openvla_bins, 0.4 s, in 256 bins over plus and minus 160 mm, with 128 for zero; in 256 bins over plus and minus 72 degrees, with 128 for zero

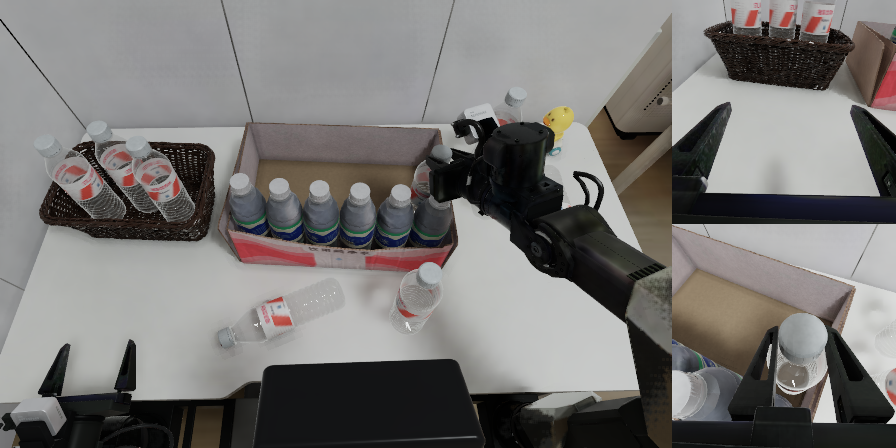R 166 -107 628, -33 -49 81, 93 -32 18, 33. L -349 185 580, -5 -86 51, 100 -7 -2, 92. Camera 708, 0 -49 -87

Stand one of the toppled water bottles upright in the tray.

128 128 128 127 128 128 121 128 128 128 128 128 128 255
